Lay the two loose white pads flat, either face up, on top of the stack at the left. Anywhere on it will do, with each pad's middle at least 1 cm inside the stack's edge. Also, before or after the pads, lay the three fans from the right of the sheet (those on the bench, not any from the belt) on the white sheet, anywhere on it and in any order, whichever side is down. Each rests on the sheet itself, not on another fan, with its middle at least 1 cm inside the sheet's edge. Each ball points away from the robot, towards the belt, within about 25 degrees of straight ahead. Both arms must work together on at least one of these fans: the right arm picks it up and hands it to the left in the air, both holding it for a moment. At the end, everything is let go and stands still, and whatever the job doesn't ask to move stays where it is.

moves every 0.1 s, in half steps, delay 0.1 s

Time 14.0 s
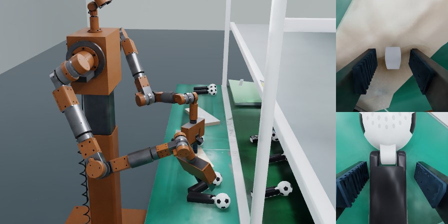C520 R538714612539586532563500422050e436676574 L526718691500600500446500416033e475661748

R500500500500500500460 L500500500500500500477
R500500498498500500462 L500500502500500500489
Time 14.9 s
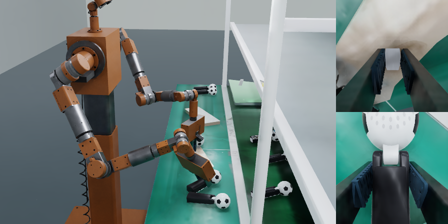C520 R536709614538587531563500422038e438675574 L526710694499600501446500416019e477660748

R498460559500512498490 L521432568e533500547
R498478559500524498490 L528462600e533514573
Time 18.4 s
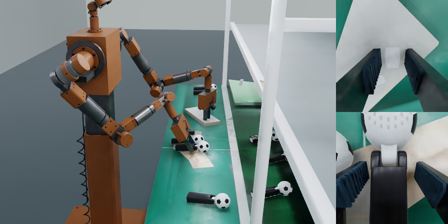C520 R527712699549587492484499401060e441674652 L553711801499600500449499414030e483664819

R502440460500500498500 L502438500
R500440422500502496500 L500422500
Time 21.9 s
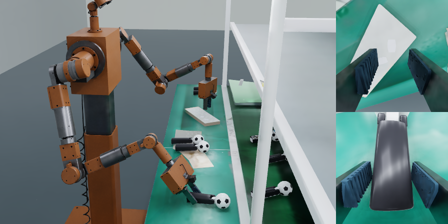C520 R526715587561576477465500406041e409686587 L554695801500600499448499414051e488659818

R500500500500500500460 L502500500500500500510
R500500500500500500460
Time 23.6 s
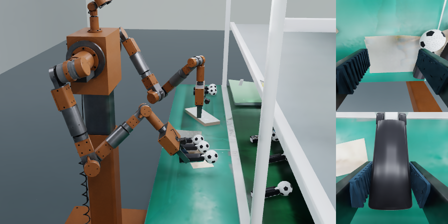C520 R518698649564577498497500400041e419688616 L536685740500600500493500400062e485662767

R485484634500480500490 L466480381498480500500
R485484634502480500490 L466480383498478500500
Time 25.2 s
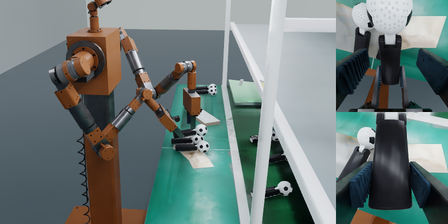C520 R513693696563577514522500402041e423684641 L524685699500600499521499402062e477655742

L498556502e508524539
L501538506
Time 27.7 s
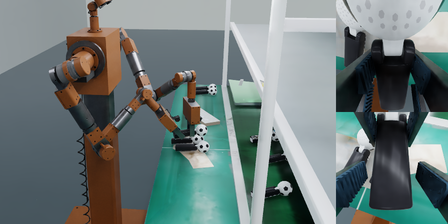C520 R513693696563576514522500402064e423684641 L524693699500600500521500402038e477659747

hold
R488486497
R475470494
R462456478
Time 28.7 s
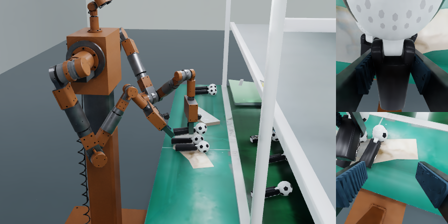C520 R499683672564576515522500403064e416688629 L525696715500600500505500400038e480665762

R489506451 L502526626500536500490
R496502478 L502540606500528500490
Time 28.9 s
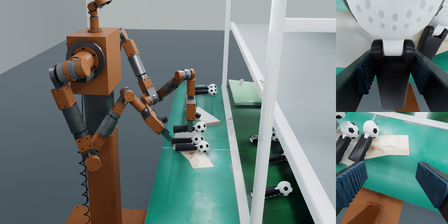C520 R498683667563576515522501402064e414689625 L525698728500600499491499400038e480669774

R499502492 L500552584500516500490
L499562546502506502490
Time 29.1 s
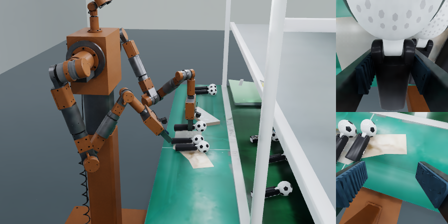C520 R498684666563576514522500402064e413689624 L526703737501600499485499401038e478672783

L497564512
L496550498
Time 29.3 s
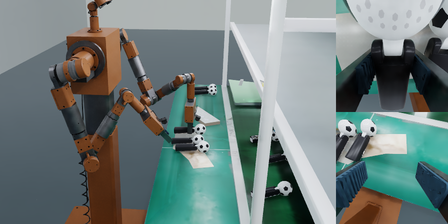C520 R498684666563576514522500402064e413689624 L526711739500600500485500401038e476674786

L494534501
L496516500
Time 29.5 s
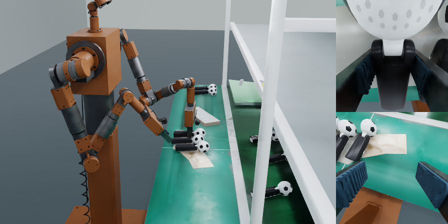C520 R498684666563576514522500402064e413689624 L525714739500600500485500401038e475674787

L496504500
hold
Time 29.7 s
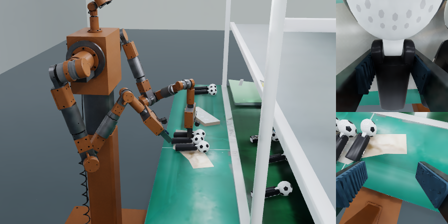C520 R498684666563576514522500402064e413689624 L525715739500600500485500401038e474675787

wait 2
L498500498498500500521
L498500498500500500521
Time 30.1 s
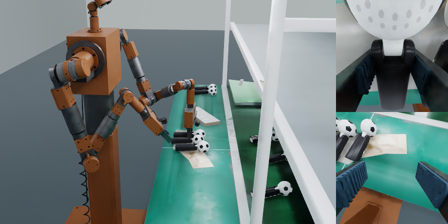C520 R498684666563576514522500402064e413689624 L525714739500600500484500401041e474675788

L500500500500500500517
L500500498500500500505
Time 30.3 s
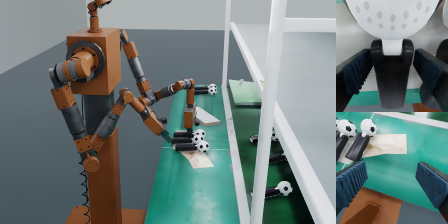C520 R498684666563576514522500402064e413689624 L525714739500600500484500401058e475675788

hold
hold
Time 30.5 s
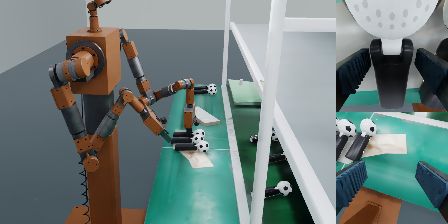C520 R498684666563576514522500402064e413689624 L525714739500600500484500401058e475674788

hold
L500478500
L500454500
L502424498
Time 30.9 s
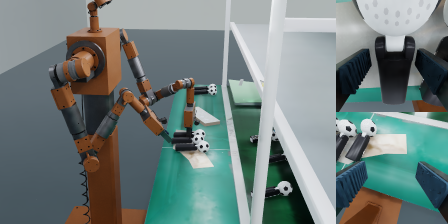C520 R498684666563576514522500402064e413689624 L525710740500600501484501401058e476673787

L502404498
L504422498
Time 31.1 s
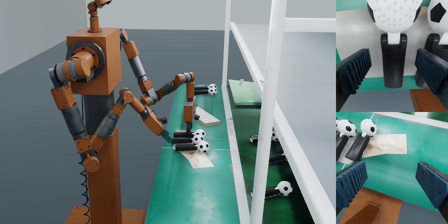C520 R498684666563576514522500402064e413689624 L525700740499600501484501401058e479671784

L504446498
L502474498
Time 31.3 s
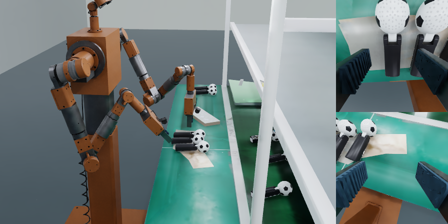C520 R498684666563576514522500402064e413689624 L525695740500600501484501401058e482669782

L502492498
hold
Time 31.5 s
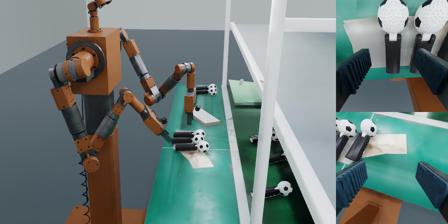C520 R498684666563576514522500402064e413689624 L525693739500600500484500401058e483668782

hold
hold
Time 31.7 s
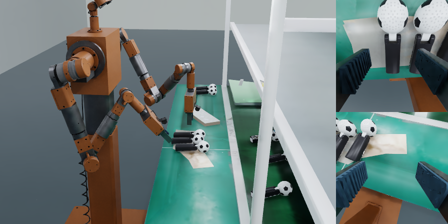C520 R498684666563576514522500402064e413689624 L525693739500600500484500401058e483668782

hold
hold
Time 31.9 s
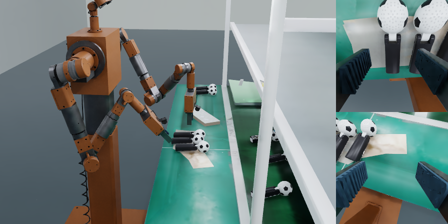C520 R498684666563576514522500402064e413689624 L525693739500600500484500401058e483668782

hold
hold
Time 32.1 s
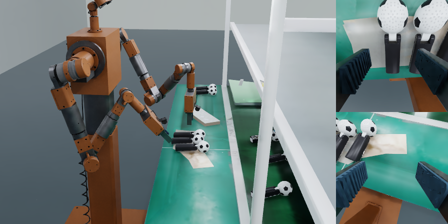C520 R498684666563576514522500402064e413689624 L525693739500600500484500401058e483668782

hold
hold
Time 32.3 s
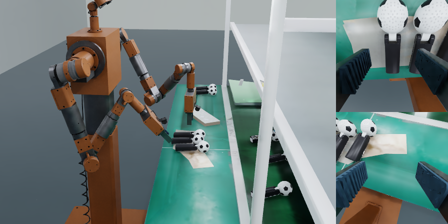C520 R498684666563576514522500402064e413689624 L525693739500600500484500401058e483668782

hold
hold
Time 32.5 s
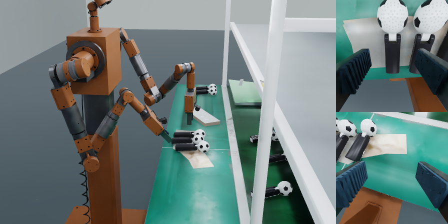C520 R498684666563576514522500402064e413689624 L525693739500600500484500401058e483668782

hold
hold
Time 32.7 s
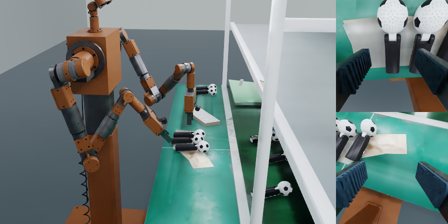C520 R498684666563576514522500402064e413689624 L525693739500600500484500401058e483668782

done
